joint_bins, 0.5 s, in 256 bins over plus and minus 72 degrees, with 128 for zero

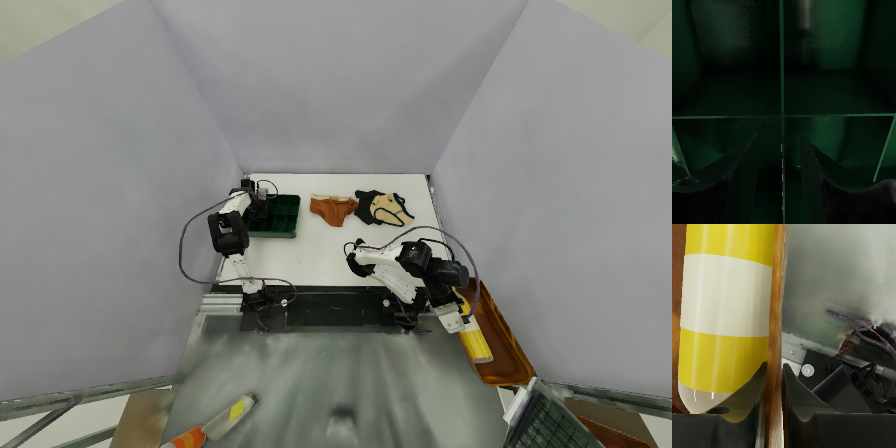R joints -119 22 66 -87 17 47, -60 -362 254, -61 -47 -64, -26 88 -40, 8. L joints 11 117 89 -47 4 12, 411 379 59, 29 -2 -96, -4 -100 0, 30. Camera -164 -13 964, 52 1 -86, 0 -100 -1

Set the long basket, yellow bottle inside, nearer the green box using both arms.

159 108 132 122 113 112 0 128 128 128 128 128 128 84
